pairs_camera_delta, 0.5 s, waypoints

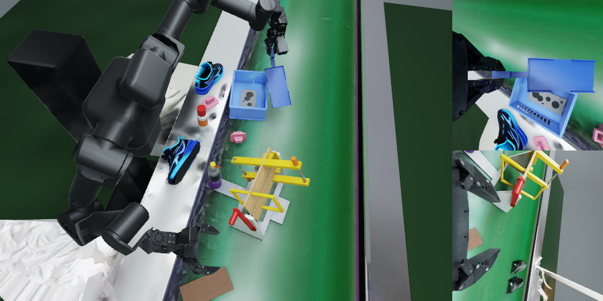R -13 347 924, 83 28 48, 2 85 -53, 108. L 234 -507 1401, 2 24 97, -98 18 -2, 18. Camera 1197, -1 -52 -86

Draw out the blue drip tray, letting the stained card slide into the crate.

R: position x=-1 y=+2 z=+0 rotation rx=-0.3 ry=-0.2 rz=+0.2 | L: position x=+9 y=+60 z=-8 rotation rx=-3.8 ry=-1.7 rz=-4.9 grip=-18
